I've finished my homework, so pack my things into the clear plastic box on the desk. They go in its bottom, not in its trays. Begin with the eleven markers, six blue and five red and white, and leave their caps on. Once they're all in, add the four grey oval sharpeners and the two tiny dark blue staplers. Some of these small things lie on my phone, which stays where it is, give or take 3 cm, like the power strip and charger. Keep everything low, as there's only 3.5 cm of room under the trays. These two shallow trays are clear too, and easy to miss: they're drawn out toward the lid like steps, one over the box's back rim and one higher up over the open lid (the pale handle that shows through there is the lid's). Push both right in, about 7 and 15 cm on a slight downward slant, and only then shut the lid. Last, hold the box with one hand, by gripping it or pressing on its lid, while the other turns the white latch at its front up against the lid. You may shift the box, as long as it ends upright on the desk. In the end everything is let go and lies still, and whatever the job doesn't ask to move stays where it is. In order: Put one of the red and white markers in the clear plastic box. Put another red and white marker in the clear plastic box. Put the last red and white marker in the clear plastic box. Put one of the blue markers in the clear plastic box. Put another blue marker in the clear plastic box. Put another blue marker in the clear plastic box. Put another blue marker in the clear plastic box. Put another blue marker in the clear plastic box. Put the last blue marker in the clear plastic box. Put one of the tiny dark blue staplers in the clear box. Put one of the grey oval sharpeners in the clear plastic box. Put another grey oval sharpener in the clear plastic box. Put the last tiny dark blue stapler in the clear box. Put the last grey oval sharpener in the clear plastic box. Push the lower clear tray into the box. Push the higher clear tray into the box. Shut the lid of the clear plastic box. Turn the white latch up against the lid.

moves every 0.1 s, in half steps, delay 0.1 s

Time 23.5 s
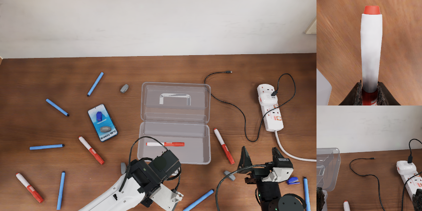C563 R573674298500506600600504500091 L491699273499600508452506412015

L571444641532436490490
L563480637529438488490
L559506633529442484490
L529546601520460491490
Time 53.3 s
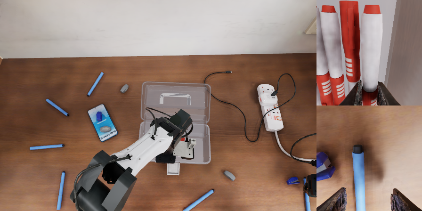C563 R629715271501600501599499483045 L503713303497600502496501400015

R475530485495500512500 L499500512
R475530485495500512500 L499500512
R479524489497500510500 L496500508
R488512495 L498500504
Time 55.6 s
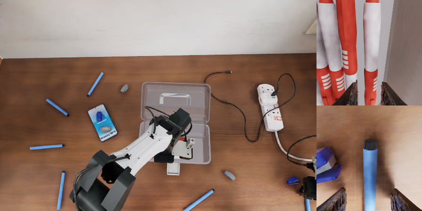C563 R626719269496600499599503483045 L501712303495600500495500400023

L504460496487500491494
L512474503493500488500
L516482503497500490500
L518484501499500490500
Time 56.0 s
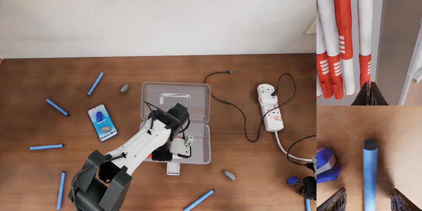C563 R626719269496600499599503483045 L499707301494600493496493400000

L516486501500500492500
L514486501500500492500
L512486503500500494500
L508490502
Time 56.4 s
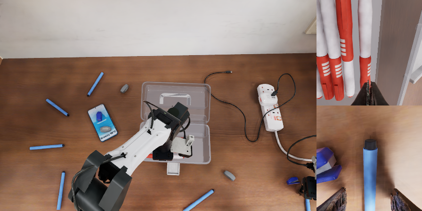C563 R626719269496600499599503483045 L500706302496600493496493400000

L504492502
L502496500
hold
hold
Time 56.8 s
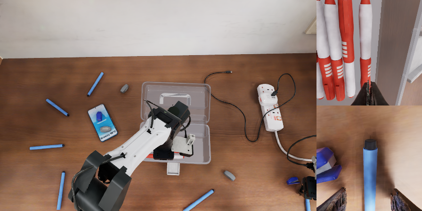C563 R626719269496600499599503483045 L501705302497600493496492400000

hold
L498512492492502500500
L495526486484502501500
L495538484480500501500
L495550484480500501500
L495550486484500503500
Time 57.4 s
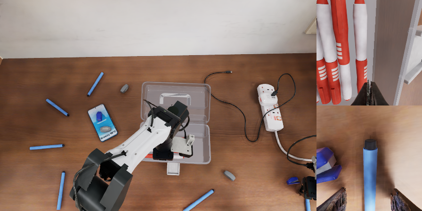C563 R626719269496600499599503483045 L501707300498599487495487401000

L497548488488500503500
L495546488490500503500
L493546490492500502500
L489546489492500504500
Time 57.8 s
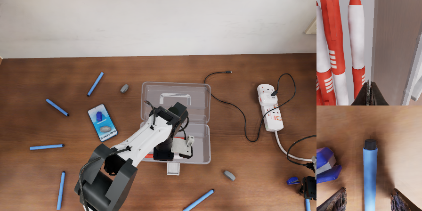C563 R626719269496600499599503483045 L501710300498599484495484401000

L487548487490500505500
L487544485490500505500
L487538485492500504500
L489532485492500504500
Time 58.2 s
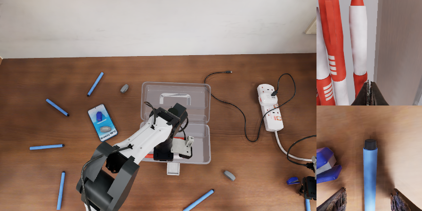C563 R626719269496600499599503483045 L501712300498599484495483402000

L489530485492500504500
L489528485492500504500
L489528485492500504500
L491524488494500504500
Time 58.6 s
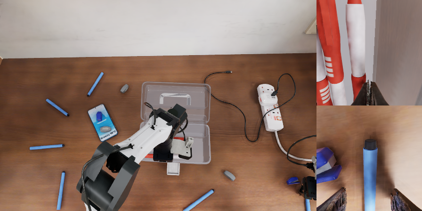C563 R626719269496600499599503483045 L501714299498598482495482402000

L496514494
L498506498
hold
hold
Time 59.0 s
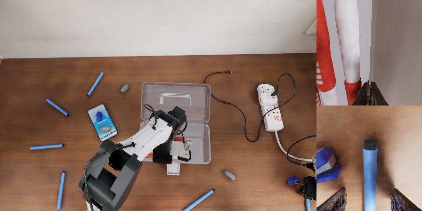C563 R626719269496600499599503483045 L500716298497598480495480402000

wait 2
L500500504506498500500
L500500508512498499500
L499498510518498501500
L499490512522498501500
L499486514526500503500
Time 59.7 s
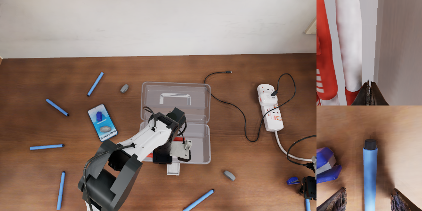C563 R626719269496600499599503483045 L501718299499599484495484401000

L497486518528498505500
L495486520530498506500
L495486522532498506500
L495486522530498506500
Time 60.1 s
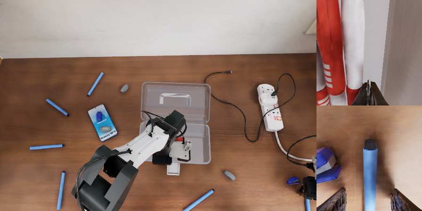C563 R626719269496600499599503483045 L501718301501600495495496400000

L491486520530498508500
L491486520530498508500
L489486519529496511500
L487488519527496511500
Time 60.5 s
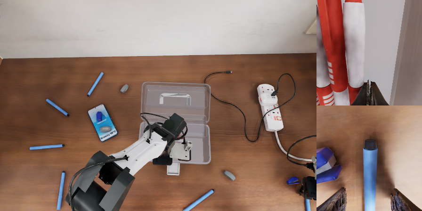C563 R626719269496600499599503483045 L502718304503600508495508400000

L487488519527496511500
L487490515521496511500
L485490511515496511500
L486492507511496511500
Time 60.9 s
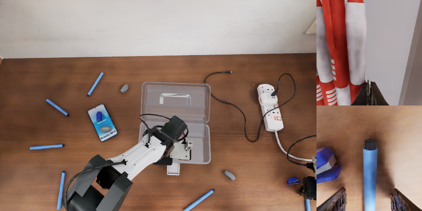C563 R626719269496600499599503483045 L502717306503599516495516401000

L494488504508498506500
L498488504508498504500
L500488504508500504500
L502488502506500502500
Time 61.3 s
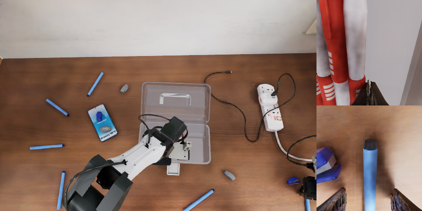C563 R626719269496600499599503483045 L500718306499598518496518402000

L504488502
L504488502
L504490500
L502494502
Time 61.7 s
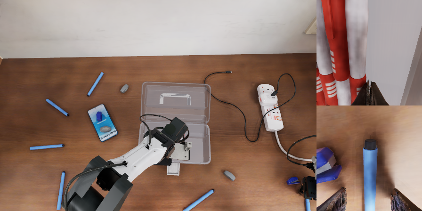C563 R626719269496600499599503483045 L500717306498598520496520402000

hold
hold
hold
R500500500500500500460
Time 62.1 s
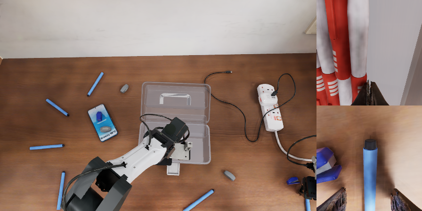C563 R626719269496600499599503483045 L500717307498598521496521402000

R500500500500502500460
R496470500500500500480 L500476492492500500500
R492438502500500500491 L501454484486500501500
R457416518504482496491 L508416492484500499500
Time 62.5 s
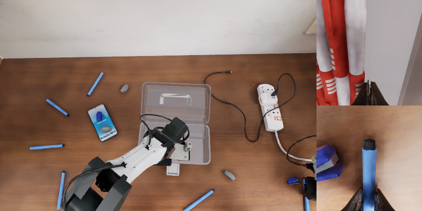C563 R624718268493600497598506483010 L499716305496598517495517402000

R438402547513464485491 L520390501488500493500
R401418559517450485491 L521366513489496489500
R371446555514444491491 L513356515487492487500
R350468546510442497491 L464388540497456488514
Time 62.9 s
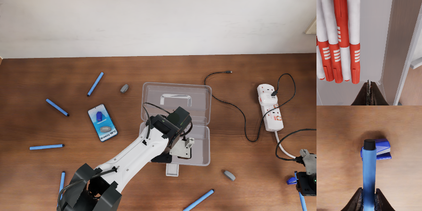C563 R611706273498600499600502504010 L498698302492599506495506400000

R346472546510446499491 L417426562505420490508
R348472544510448499491 L375470571508400494506
R346472544510452499491 L364490573510398495500
R346472540508454500491 L359502571512398497506
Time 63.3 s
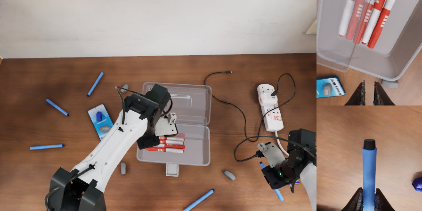C563 R586702281499600501591500542010 L484687312494600504532506406009

R348468542510456497491 L357512571512396499505
R352460552512456495491 L355522570512394499508
R353460556514456495491 L353530570512392501506
R353462556512454493491 L352538572510392499507
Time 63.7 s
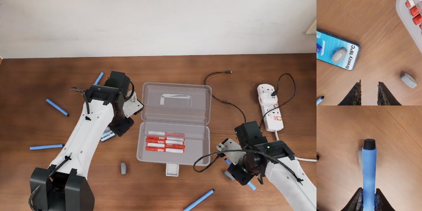C563 R559699287499600502571499570010 L459688324492599508577511437017

R353460554512452493491 L352538576512390499505
R351460556514450493491 L350532580516390499507
R349460556514448493491 L350530580518390499505
R347460554514444493491 L348532578520390497508
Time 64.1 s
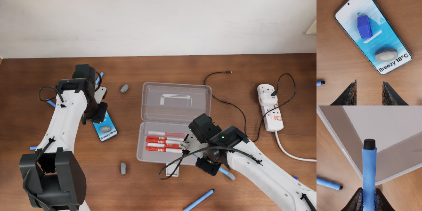C563 R534696295500600505547496588010 L434692336488599509599513490026

R347462554514442493491 L346536578520390497506
R354478552514442493491 L346538576522390495507
R362496551514442493491 L346538574522390495505
R404538539510460493491 L357552565522398495506
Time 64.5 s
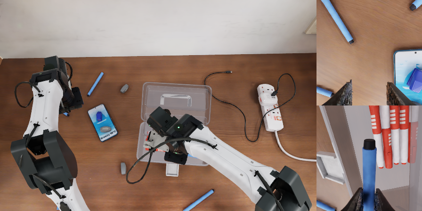C563 R509694303501600509519491598010 L409696349484598513589508545035

R441570529508476496491 L371566557518408493500
R469576522506488498491 L410592539510438495500
R483574513504494498491 L441610525502464496500
R490568503502494494491 L465604516498484498500
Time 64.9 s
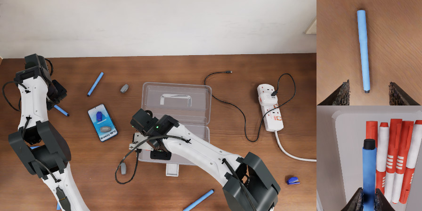C563 R499705308501599511507488599010 L389705357481597516563500577039

R492562502502496494491 L473592511496492500500
R494538500 L476562505498494500500
R496518496 L480542497496494500500
R494504496 L482532495496494500500
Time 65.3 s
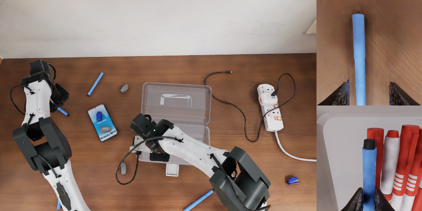C563 R498714309502599511506489599010 L388714360481597515561499579039

R494502498 L484532495
R494502498 L484532495
R494502496 L484532495
R496502496 L486526497
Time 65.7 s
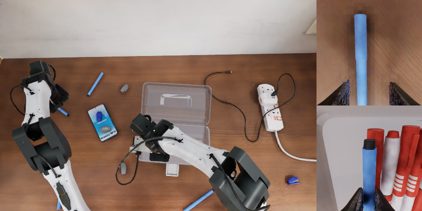C563 R498714309502599511506488599010 L387716359481597514560500580039

L490512501
L494498504
L496498502
hold
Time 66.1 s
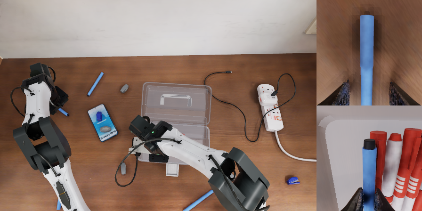C563 R497714309503599512505487599010 L385718359481597513559501581039

hold
hold
hold
R498500500500500502514 L500500500500502500461
R500500500500500502509 L500500500500502500461
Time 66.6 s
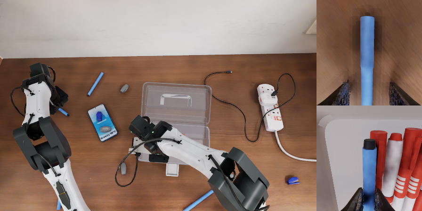C563 R497714309503599512504487599011 L385718359480597513559501581028

R504472496498500500506 L504470498500500500485
R508446494 L508438498500500500491
R508404494 L547412480494526502491
R496362504509500512500 L582396468490552505491
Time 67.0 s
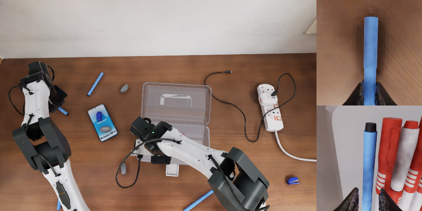C563 R501714306508599508504492600019 L385715358481597512559502581011

R518336501515518519500 L623394446482578505491
R546332494517536523500 L651392446484596507491
R589368479515564523507 L663404440482604507491
R625414470511584523507 L659422430478606505491
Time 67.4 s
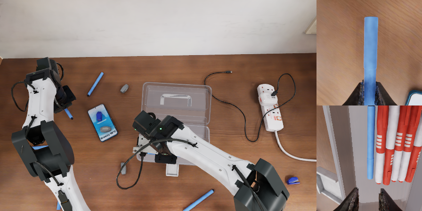C563 R506694303505599510511489599021 L403703351483598509582509556011

R650450460505598520507 L654432424478604503491
R652460456505602520500 L652434422480604503491
R648460456507604522506 L652432422482606501491
R648460454507604524500 L654430422484606499491
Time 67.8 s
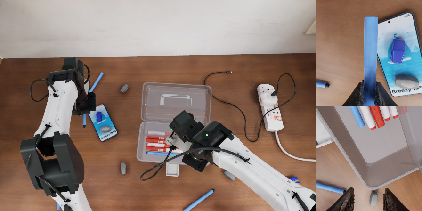C563 R531687296504599512555487583030 L428694341485599506599514506011

R646462454505604524506 L654434420486606497491
R642466451505602526500 L654438418486604495491
R632470453505596524505 L654442416486602493491
R624472454505590524500 L656444414486598493491
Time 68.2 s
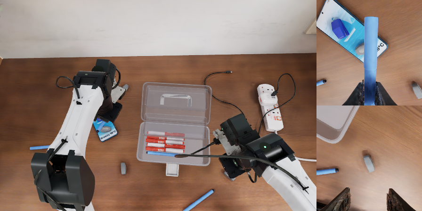C563 R557682288504599513591491541037 L453685330486599504588514454011

R594478463505572520500 L658456414486602491491
R570482468505554518500 L658460416487606487491
R533488480505530514500 L656482420491608484491
R509492487505514510500 L652502420491606482491
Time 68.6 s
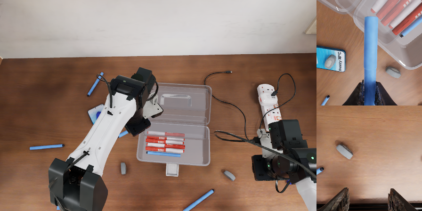C563 R574680282502599514600497502039 L479682317488599500553506415011

R494494492504504508500 L630540421489598485491
R494492492504502508500 L606572424489590487491
R496492494504504506500 L559594437487560491491
R496492494504504506500 L521604451488536495491
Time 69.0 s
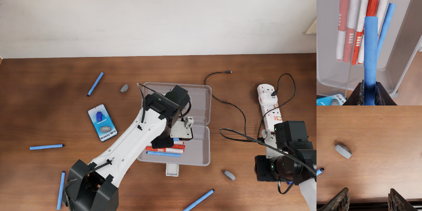C563 R575680282501599514600499500039 L500690309495600503508504400011

R496494494 L502598460488520497491
R498496496 L492590464488512499491
L490578466488508499491
L486570469488506499491
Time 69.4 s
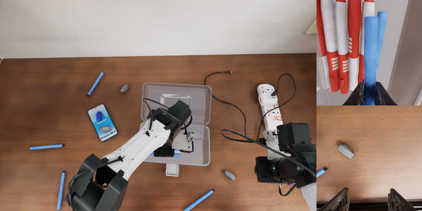C563 R574679281499599515600501499039 L501705306496600504498504400011

L489544473488506499491
L493524472488504499491
L497512476490504497491
L499512476492504496491
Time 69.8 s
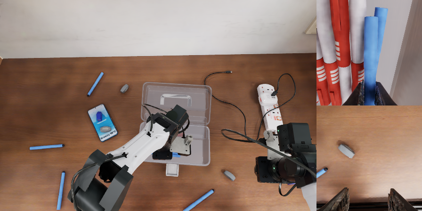C563 R574679281499599515600502498039 L500711305496600502497502400011

L499512476492504496491
L497510474490504497491
L499504480492502496491
L501500488
